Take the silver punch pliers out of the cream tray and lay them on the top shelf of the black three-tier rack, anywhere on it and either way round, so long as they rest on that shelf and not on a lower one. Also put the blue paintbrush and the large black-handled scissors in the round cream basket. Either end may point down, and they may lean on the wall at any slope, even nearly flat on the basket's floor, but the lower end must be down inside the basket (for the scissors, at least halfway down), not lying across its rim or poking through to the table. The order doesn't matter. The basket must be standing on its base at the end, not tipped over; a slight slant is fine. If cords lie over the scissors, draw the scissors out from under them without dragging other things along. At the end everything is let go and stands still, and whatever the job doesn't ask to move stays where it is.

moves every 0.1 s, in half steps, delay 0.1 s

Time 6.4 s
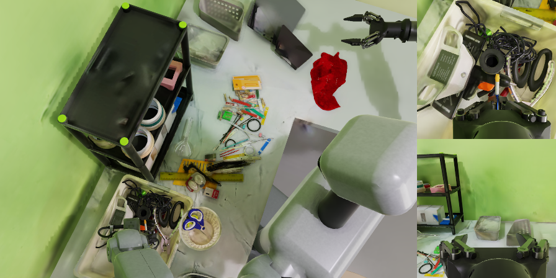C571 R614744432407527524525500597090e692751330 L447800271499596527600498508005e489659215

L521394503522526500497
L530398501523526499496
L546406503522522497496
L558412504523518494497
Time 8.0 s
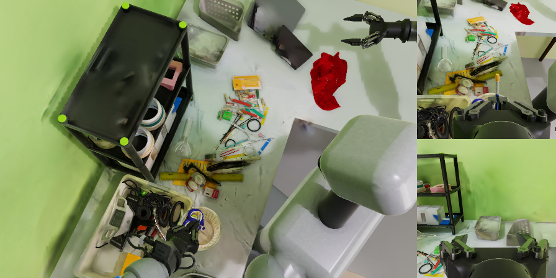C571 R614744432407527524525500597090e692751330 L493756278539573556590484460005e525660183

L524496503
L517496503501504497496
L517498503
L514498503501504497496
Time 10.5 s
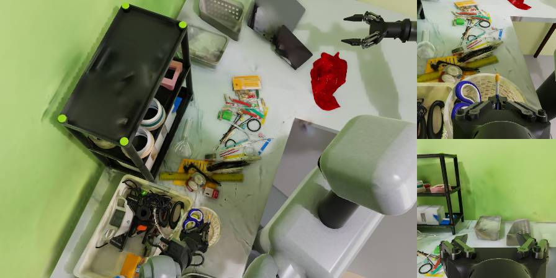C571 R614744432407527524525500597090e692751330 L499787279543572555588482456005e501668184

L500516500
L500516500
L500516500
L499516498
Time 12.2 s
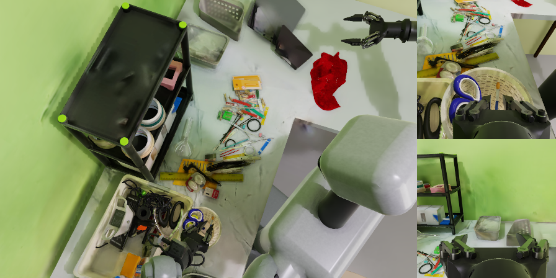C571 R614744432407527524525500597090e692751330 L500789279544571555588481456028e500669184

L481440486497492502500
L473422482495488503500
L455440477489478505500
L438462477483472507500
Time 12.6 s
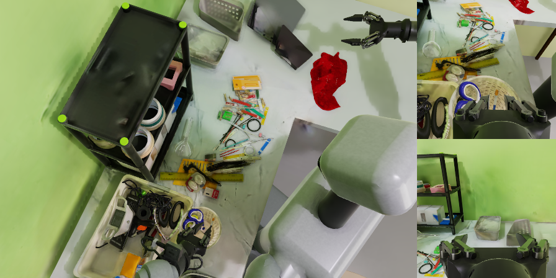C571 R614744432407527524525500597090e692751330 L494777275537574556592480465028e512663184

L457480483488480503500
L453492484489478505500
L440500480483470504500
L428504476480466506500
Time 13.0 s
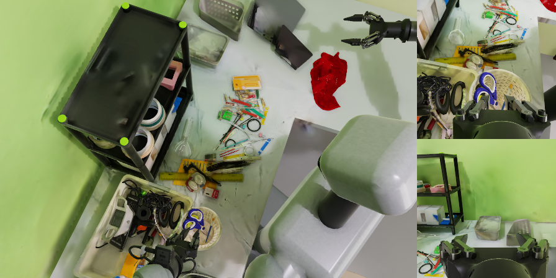C571 R614744432407527524525500597090e692751330 L483774271525581553597480486028e519657188

L431506477482468505500
L437512478482468505500
L437520482482466505500
L449534486481468504500
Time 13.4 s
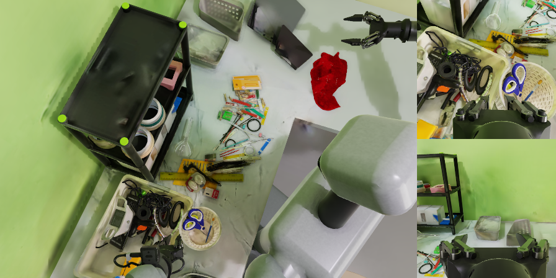C571 R614744432407527524525500597090e692751330 L470777266509588546598483513028e519653195

L456544489481468504500
L471556496481470504500
L487560499483476504500
L500554500488482501500
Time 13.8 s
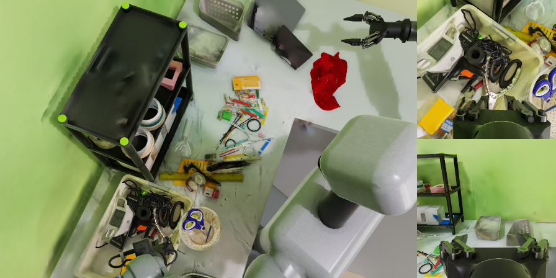C571 R614744432407527524525500597090e692751330 L462785265497593537593489535028e513651202

L501544502490486500500
L501536502492490498500
L504530502494492499500
L503524501496492501500e481496530
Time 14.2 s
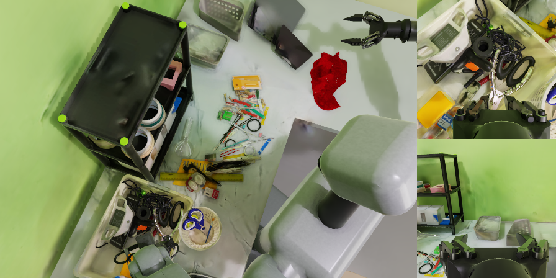C571 R614744432407527524525500597090e692751330 L460794265492595530589493546028e506651208

L504520502496494501500e485494532
L503518501494496499500
L503516501497496499500
L500514500496496501500
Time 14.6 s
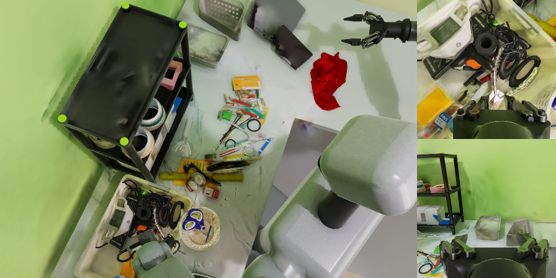C571 R614744432407527524525500597090e692751330 L460797265490596527587495550028e503651212

L503516501497496499500
L506512501
L506506501
L506502501
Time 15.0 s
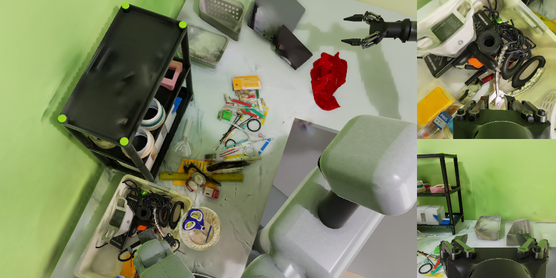C571 R614744432407527524525500597090e692751330 L460799265490596526586495551028e501652214

L504502499
L504502499
hold
hold
hold
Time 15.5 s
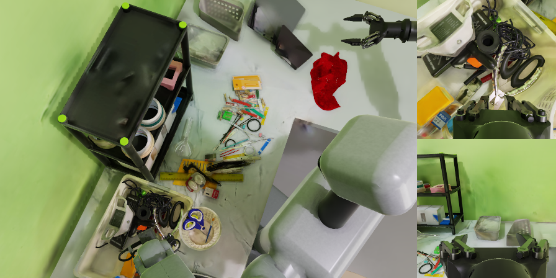C571 R614744432407527524525500597090e692751330 L460799265490596526586495551029e499653215

hold
L493520515497500499500
L486534526
L483536528
L489518515
L492516510499500498500
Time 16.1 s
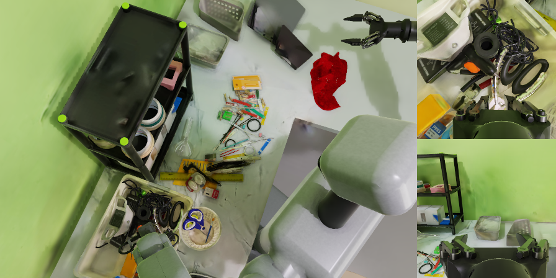C571 R614744432407527524525500597090e692751330 L459805269491597524586495551029e493655218

L492520510
L491522508
L495512506
L493510505
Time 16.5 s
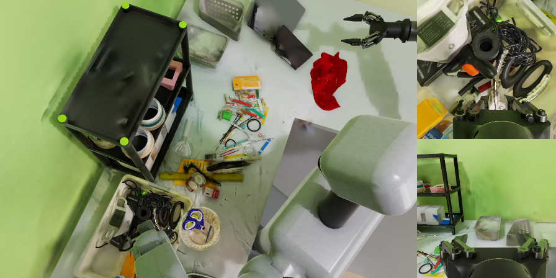C571 R614744432407527524525500597090e692751330 L458809270491597524586495551029e488658220

L495512506
L496514505
L496512505
L493512505
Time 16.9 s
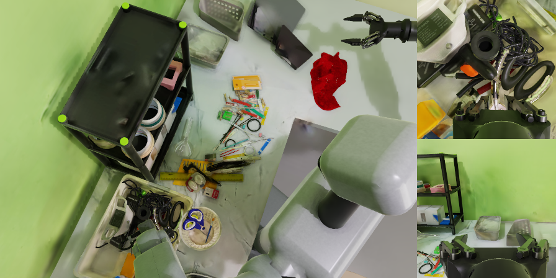C571 R614744432407527524525500597090e692751330 L458812271491597524586495551029e485659221

L493508505
L495502503
L497498502
L496498501
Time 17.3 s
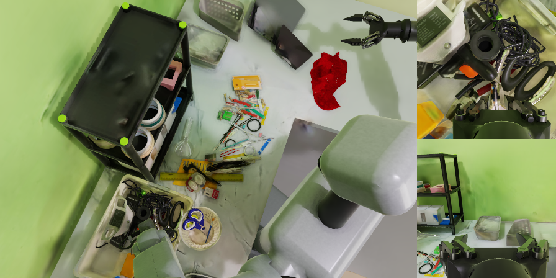C571 R614744432407527524525500597090e692751330 L458813272491597524586495551029e484660222

L496498501
L496500501
hold
hold
hold
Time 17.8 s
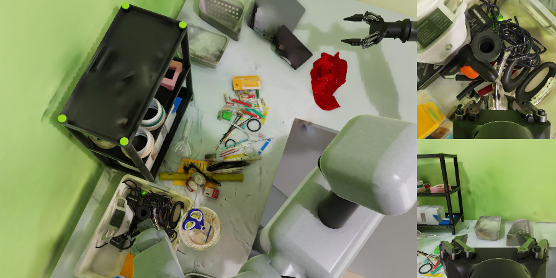C571 R614744432407527524525500597090e692751330 L457813272491597524586495551029e484660222

hold
L500500500500500500472
L500500500500500500472
L500500500500500500482
L500500500500500500486
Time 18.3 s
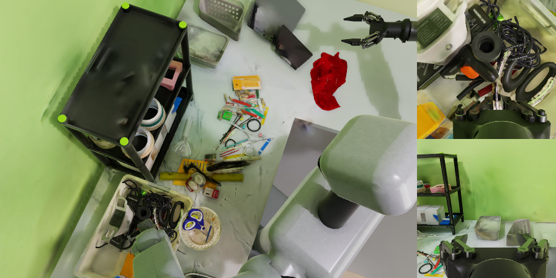C571 R614744432407527524525500597090e692751330 L457813272491597524586495551016e484660222

L500500500500500500486
L500500500500500500486
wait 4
L504494509501500494490
L508488519502502489490
L511486531503504486490
L512488535504504485490
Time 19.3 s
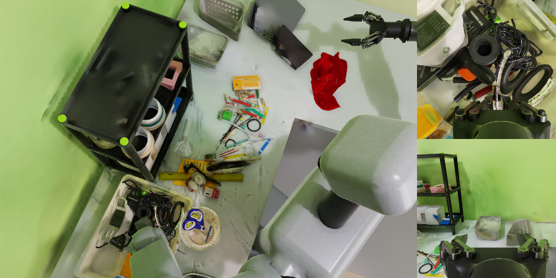C571 R614744432407527524525500597090e692751330 L459811275498597525586489551016e484660222

L507476524502502492490
L501464512
L492438506
L491418504e569452506
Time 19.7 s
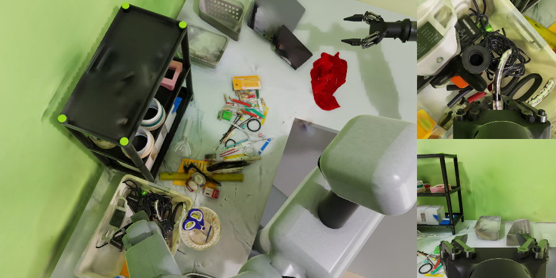C571 R614744432407527524525500597090e692751330 L460806277502597525585485550016e487658223

L476402504503502508490e587444511
L468396500503502512490
L467394501503504515490
L466392504503504515490e590464504
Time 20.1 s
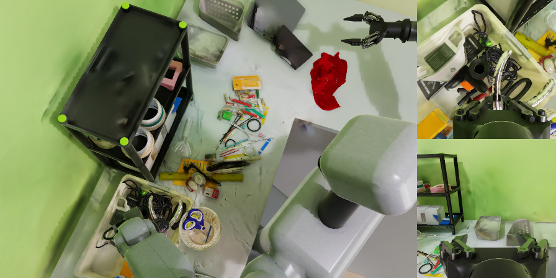C571 R614744432407527524525500597090e692751330 L456784278498596527587489548016e504649222

L467390508505508514490e586468509
L463392506506510515490
L462392509509514513490
L463392513509516513490
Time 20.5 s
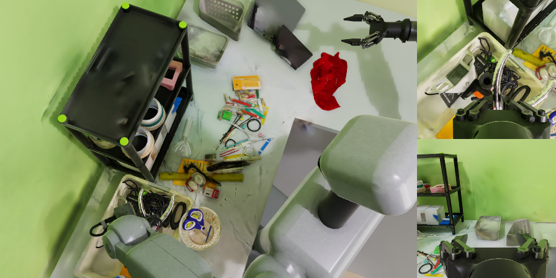C571 R614744432407527524525500597090e692751330 L451766279493595530591494541016e517644220

L460392515510518515490e539494493
L461392517510520515490e534494496
L460392513510520515490
L461390517512520514490
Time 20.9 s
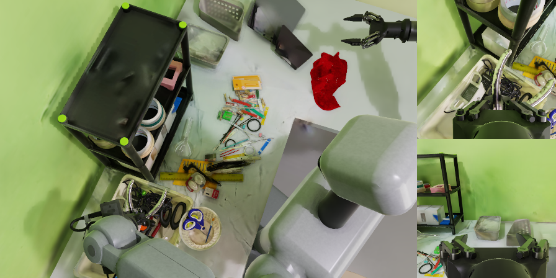C571 R614744432407527524525500597090e692751330 L443743282490592538597500526016e524644216

L461388517512520514490
L461388517510520515490
L462388516510520515490
L464388518512520514490
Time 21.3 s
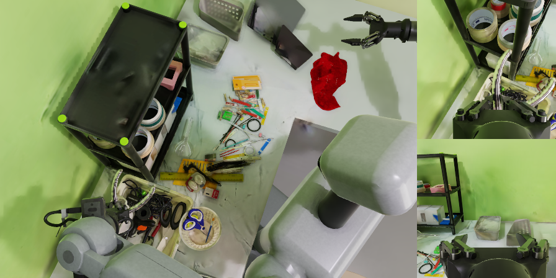C571 R614744432407527524525500597090e692751330 L436722285489588546599507511016e523645214

L462390516512518514490
L462390516509520513490
L464394529509520513490e458510499
L463396542509518513490e451510507
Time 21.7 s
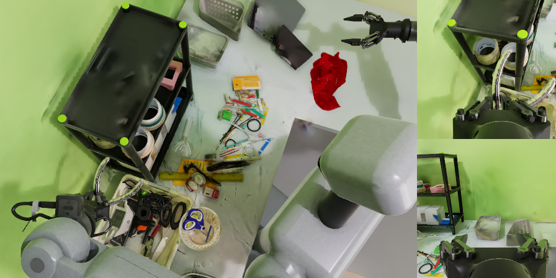C571 R614744432407527524525500597090e692751330 L430703288489585552599514498016e519645214

L478420556508514509490
L482444563506510508490
L490460563503508505490
L496472568502504503490
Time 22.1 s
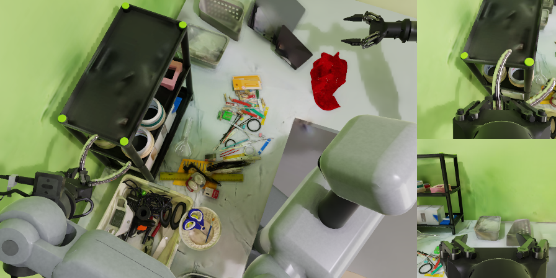C571 R614744432407527524525500597090e692751330 L425689301490581557597519489016e511646219

L499482573
L502490574499502503490e476502536
L501494572e475506534
L505494574
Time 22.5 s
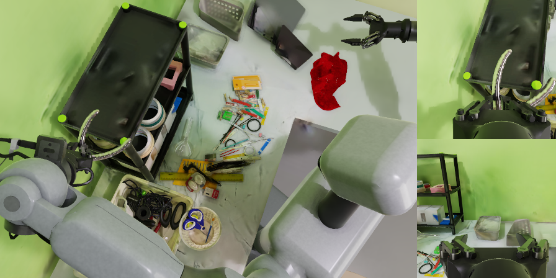C571 R614744432407527524525500597090e692751330 L425688313490581557597520489016e507646227

L505496574
L505496574498502501490
L502496574
L503496575
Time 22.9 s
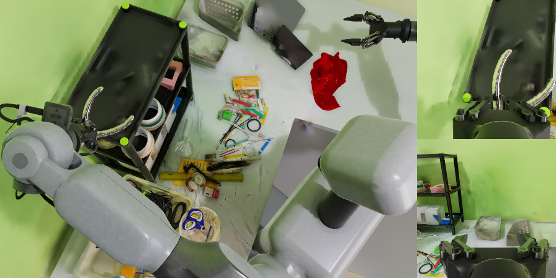C571 R614744432407527524525500597090e692751330 L426688330490582556597520488016e503648238

L505498574e477514547
L503500575498500501490e476516550
L505498574
L504516563
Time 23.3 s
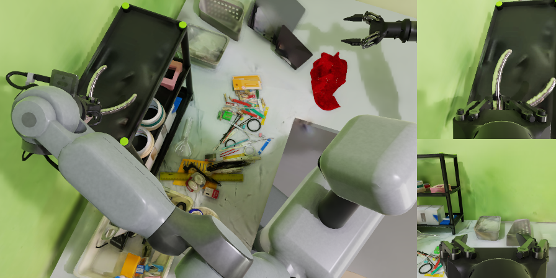C571 R614744432407527524525500597090e692751330 L426689345490583555597520487016e499650247

L503528544
L503534529497502499490
L507532517
L503526508
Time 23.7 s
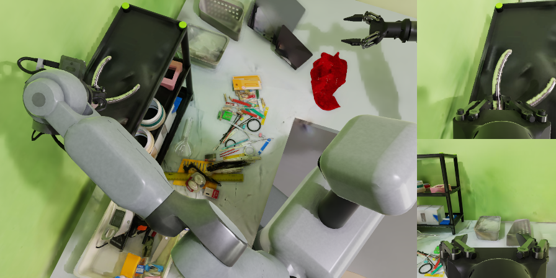C571 R614744432407527524525500597090e692751330 L426694351490583555597520487016e498651252

L503522501
L503514501
L503516501
L503522498
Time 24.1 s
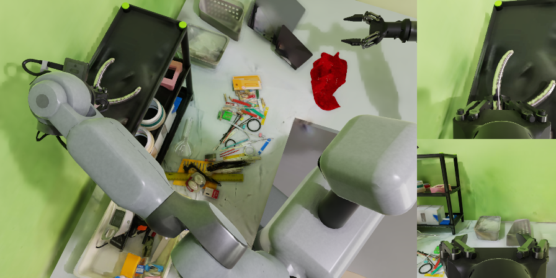C571 R614744432407527524525500597090e692751330 L426697352490582556597521487015e498651251

L503526498e491502487
L503532498e490504490
L505534497494500499490
L505530497
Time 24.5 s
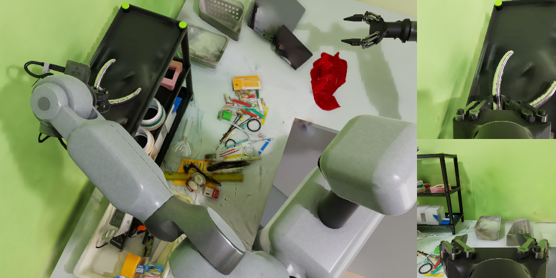C571 R614744432407527524525500597090e692751330 L426699352489582556597522487015e497651250

L502518496
L502512496
L502510499
L502510499
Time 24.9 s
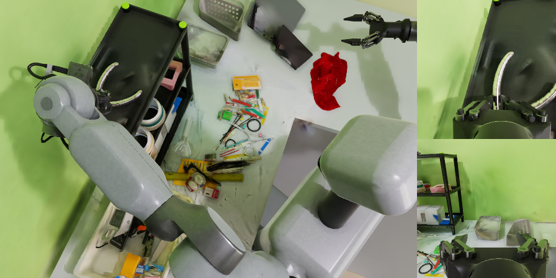C571 R614744432407527524525500597090e692751330 L427701352489583555597521487015e497651250

L502510499
L501508497
L502506499
L502504499
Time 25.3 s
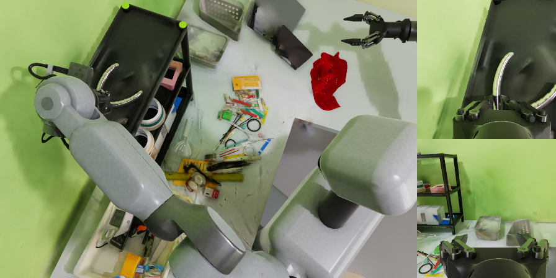C571 R614744432407527524525500597090e692751330 L427702352490583555597521486015e497651250

hold
hold
hold
hold
L502492499500500500534
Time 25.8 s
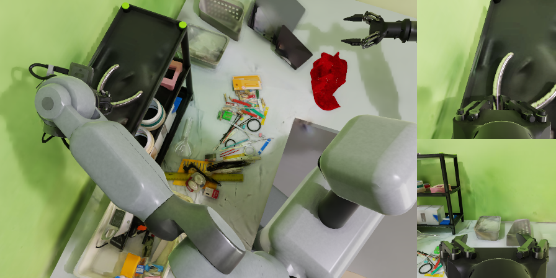C571 R614744432407527524525500597090e692751330 L427702351490583554597521486015e497651250

L501484497500500500534
L499460496503500501529
L497442492503500501511
L496428469
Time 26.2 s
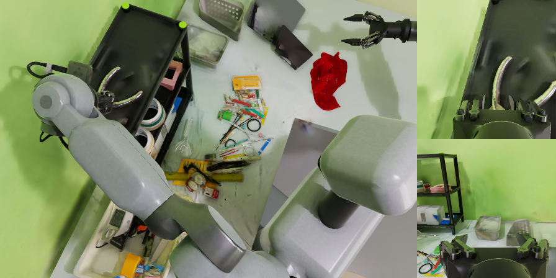C571 R614744432407527524525500597090e692751330 L428697350491584554597519486048e498651250

L494424448
L493446432
L492474428
L497494432
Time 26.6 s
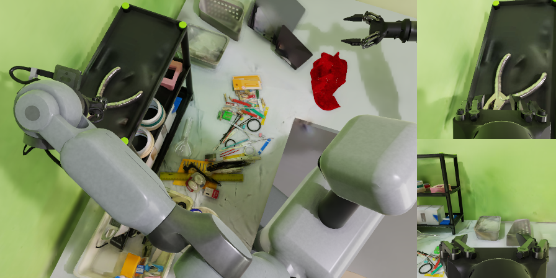C571 R614744432407527524525500597090e692751330 L427688337490584554597520486048e500649244

L498498433
L499498431
L499500431
L503510433
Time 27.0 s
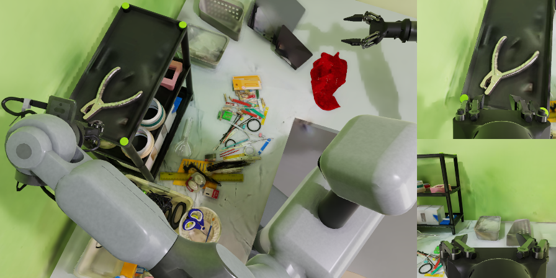C571 R614744432407527524525500597090e692751330 L427689325490584554597520486048e502648234

L505518433500500500500
L508520437497500499500
L509530443494500499500
L513538448494502499500
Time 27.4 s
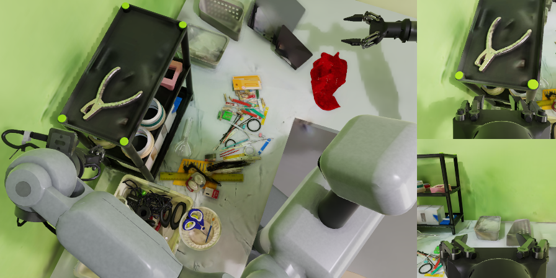C571 R614744432407527524525500597090e692751330 L428693312491585552597520486048e506648223

L514542449493502497500
L517546457492502498500
L520552462492502498500
L520552465492502498500e523496487
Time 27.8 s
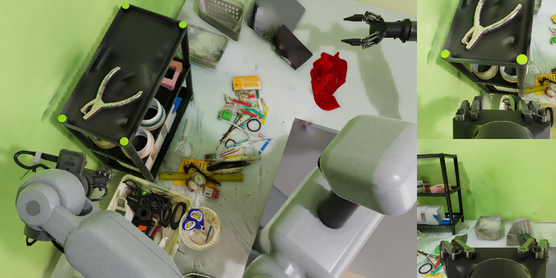C571 R614744432407527524525500597090e692751330 L431705301492588546597517483048e509648217

L519554468490502500500e522494493
L520558469489502498500
L521556471489502498500
L519556470490502500500
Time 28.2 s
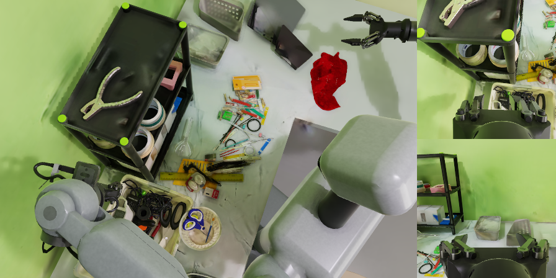C571 R614744432407527524525500597090e692751330 L435717294494592538597514481048e512647214

L521558471490502500500
L521556471491502497500
L521556471491502497500
L519558470490502500500
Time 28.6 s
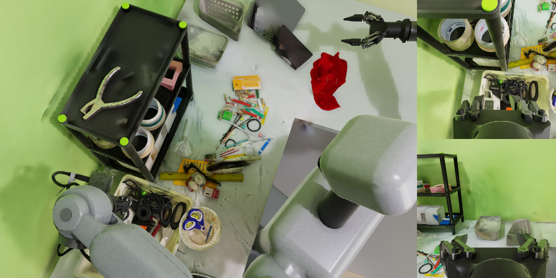C571 R614744432407527524525500597090e692751330 L439729288496595531597511478048e513647213

L521556474490502500500
L522556473489502498500
L521558471489502498500
L520556472489502498500
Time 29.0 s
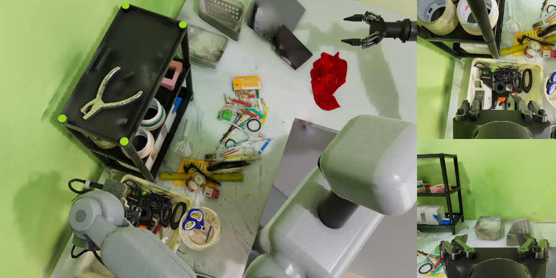C571 R614744432407527524525500597090e692751330 L443741281497597523597509476048e514647213

L520558472489502498500
L519560470489502498500
L520558472489502498500
L519558475490502500500
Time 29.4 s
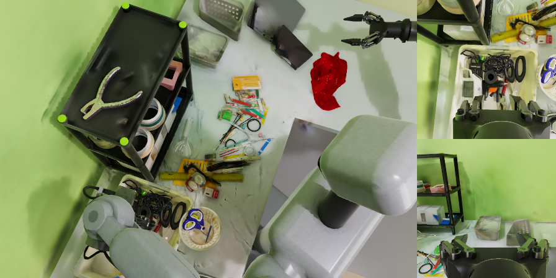C571 R614744432407527524525500597090e692751330 L447753275499599514597505474048e513647214

L520562476490502500500
L520562476491502497500
L519562482492502498500
L515566487492502498500
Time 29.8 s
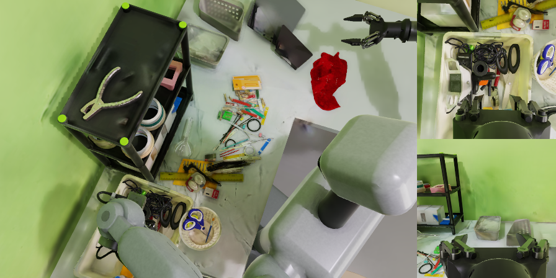C571 R614744432407527524525500597090e692751330 L450764271499600508596503473048e511647215

L517564486493502497500
L515566490494500499500
L515568494494500499500e469504536
L518566498493502497500e468506541
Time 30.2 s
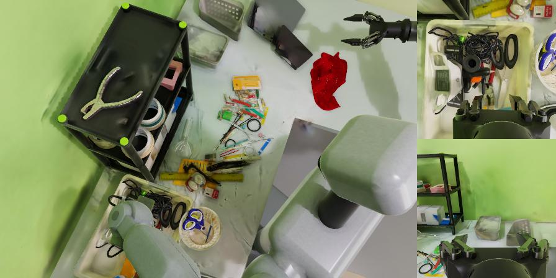C571 R614744432407527524525500597090e692751330 L454780268500600502596501472048e504649220

L511566498494500499500
L509568503497500499500
L512562504496500498500
L509538503e480506535
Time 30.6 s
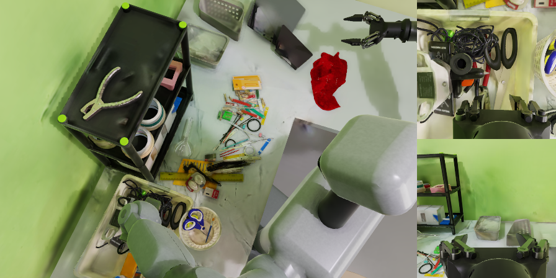C571 R614744432407527524525500597090e692751330 L456792267500600498596499472048e497651226

L506530505e488504532
L501530504498500501500
L504530502
L501522504
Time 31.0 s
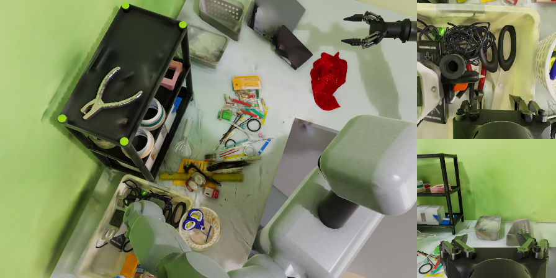C571 R614744432407527524525500597090e692751330 L457799267501600496596498472048e493653233

L501518504
L502516506500500500500
L502514506e494504519
L499514506e495504521
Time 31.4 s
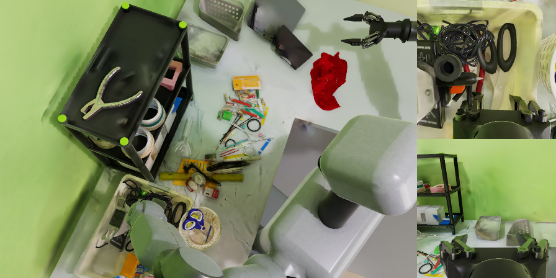C571 R614744432407527524525500597090e692751330 L458803267501600496596498471048e490654235

L499512503
L499510503498500501500
L498506504
L497500507
